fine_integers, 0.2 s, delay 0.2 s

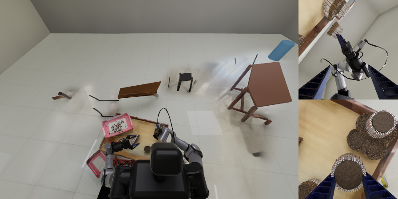R 412 -45 118, 39 15 -91, 26 -96 -4, 50. L 342 166 181, 35 -94 3, 62 26 74, 83. Camera -54 62 1333, 62 -1 -79, -1 -100 1
41189,-4467,11797,-29480,-3812,-6405,4969,34196,16630,18101,13220,8086,-3020,8285

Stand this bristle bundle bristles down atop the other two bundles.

41467,-4867,11459,-29965,-3906,-6378,3743,34192,16619,18099,13220,8086,-3021,8426
